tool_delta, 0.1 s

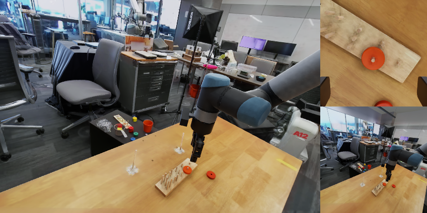R 190 406 457, 0 100 0, 21 0 98, 85. Camera 524, 7 45 89, 99 -15 0

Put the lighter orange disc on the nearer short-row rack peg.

done
